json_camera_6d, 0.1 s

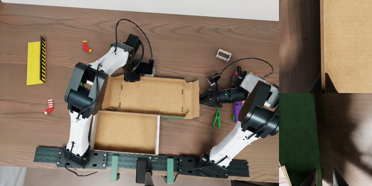R 267 33 930, -80 16 58, 60 32 73, 18. L -8 -70 972, 31 36 88, -7 93 -36, 3. Camera 925, 1 -31 -95
{"right": {"position": [0.267, 0.033, 0.930], "rotation": [0.070, -0.933, 0.353, 0.603, 0.321, 0.731], "gripper": 0.018}, "left": {"position": [-0.008, -0.070, 0.972], "rotation": [0.949, -0.046, -0.313, -0.073, 0.931, -0.358], "gripper": 0.003}}

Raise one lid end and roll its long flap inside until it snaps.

{"right": {"position": [0.244, 0.019, 0.910], "rotation": [0.078, -0.944, 0.322, 0.562, 0.308, 0.767], "gripper": 0.045}, "left": {"position": [-0.014, -0.047, 0.986], "rotation": [0.958, -0.063, -0.280, -0.069, 0.896, -0.438], "gripper": 0.000}}
